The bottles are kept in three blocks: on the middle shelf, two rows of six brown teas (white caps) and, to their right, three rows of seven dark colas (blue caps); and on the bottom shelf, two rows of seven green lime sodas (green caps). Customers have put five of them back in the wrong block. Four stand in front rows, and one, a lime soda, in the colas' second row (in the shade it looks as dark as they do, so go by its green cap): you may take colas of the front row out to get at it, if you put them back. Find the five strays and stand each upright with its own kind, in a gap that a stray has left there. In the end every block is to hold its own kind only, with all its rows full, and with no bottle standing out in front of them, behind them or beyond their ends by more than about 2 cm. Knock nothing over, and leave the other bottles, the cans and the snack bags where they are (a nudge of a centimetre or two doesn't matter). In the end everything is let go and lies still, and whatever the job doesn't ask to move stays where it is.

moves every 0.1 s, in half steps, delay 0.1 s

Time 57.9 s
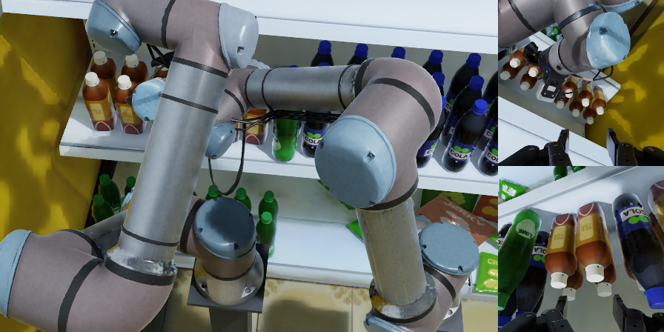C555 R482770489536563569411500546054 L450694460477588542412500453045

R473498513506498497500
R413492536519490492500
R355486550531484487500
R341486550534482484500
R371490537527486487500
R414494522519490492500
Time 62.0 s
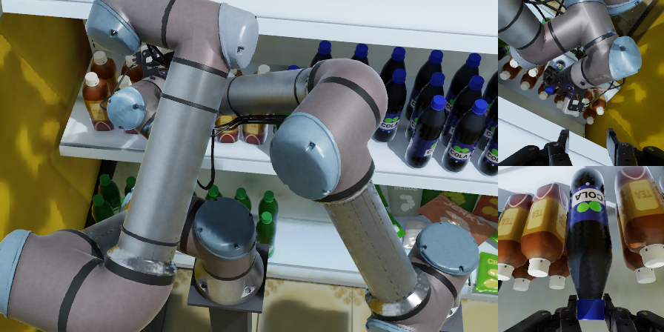C555 R464771499530552580406501534032 L450694460477588542412500453045

R545428398502490500490
R537442419502492500490
R528458445
R517474468
R510486485
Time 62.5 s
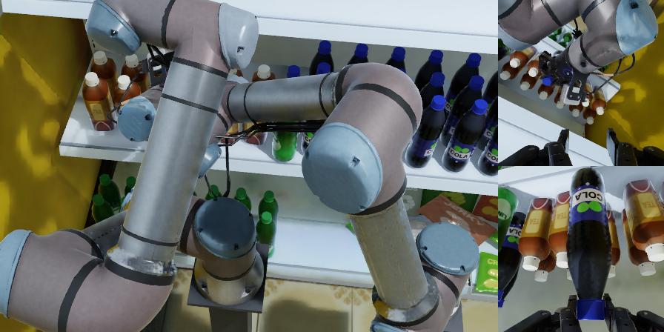C555 R469763488526552581405501530032 L450694460477588542412500453045

R505492491
R504494496
R504494498
R502494500
R502496500
R502496500
R512496497
R539494492
R578494481498498502490
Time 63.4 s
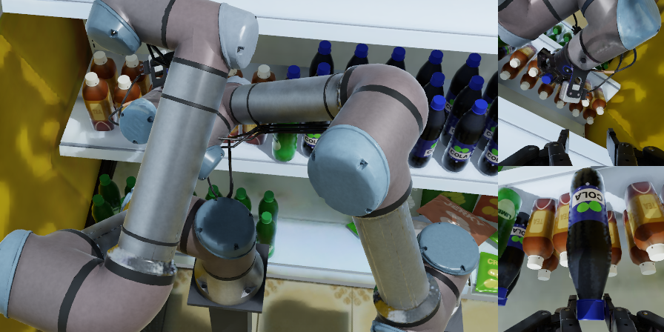C555 R470762486526552581405501530032 L450694460477588542412500453045

R625494468496498502490
R668498451494496503490
R702506433494494503490
R722514415494492503490
R731524402494492503490
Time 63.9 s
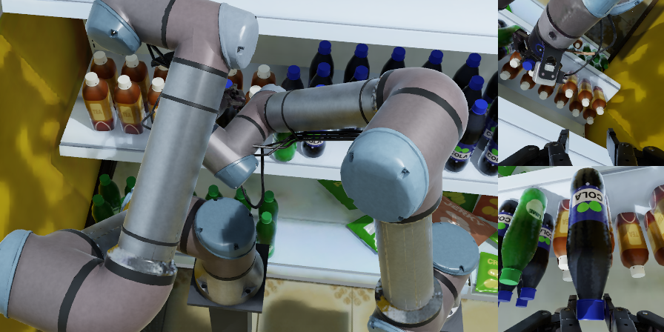C555 R492762480524554581404501528032 L450694460477588542412500453045

R726532394494492503490
R706538395496492502490
R674538404498492502490
R630532423498494502490
R585522448
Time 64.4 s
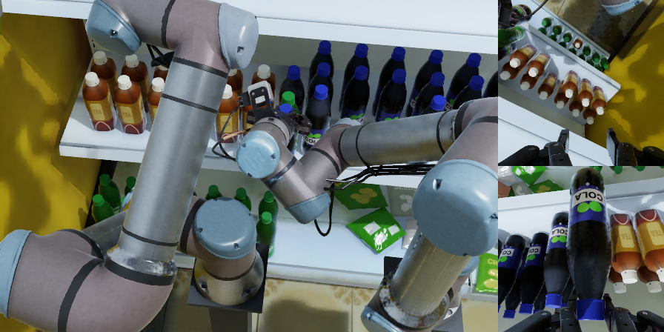C555 R523767465520556580403501524032 L450694460477588542412500453045

R549512468
R526506483
R513502492
R506500497
hold
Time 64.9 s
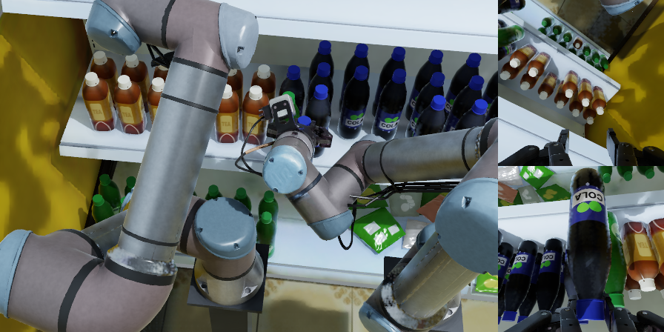C555 R529769462519557580403500523032 L450694460477588542412500453045

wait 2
R513500507500502500490
R543502527500510500490
R588504553500520500490
R639506577500532500490
R687508590500542500490
R724508592502550500490
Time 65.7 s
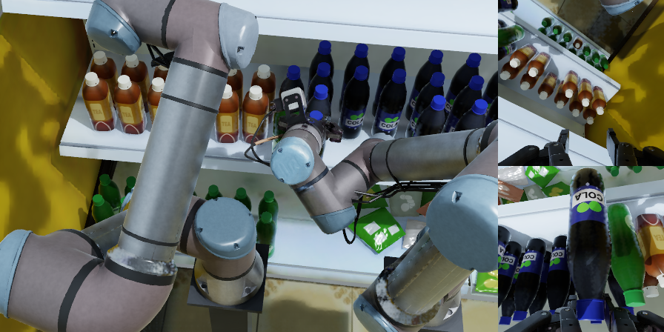C555 R540770469526557578405500532032 L450694460477588542412500453045

R742506580502552500490
R742504561504550500490
R718502540504544500490
R670502523504534498490
R614500511502524498490
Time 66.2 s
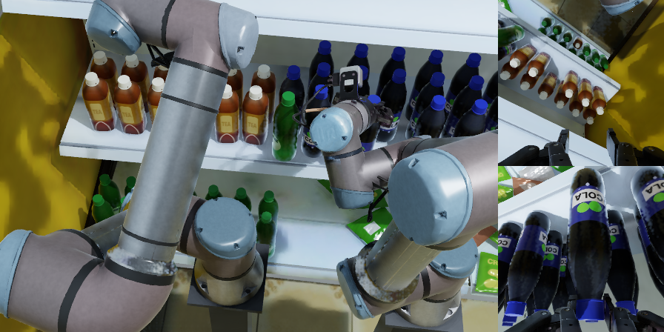C555 R577771479546556569417500556032 L450694460477588542412500453045

R567500505502514498490
R534500502500508500490
R516500500
R506500499
hold
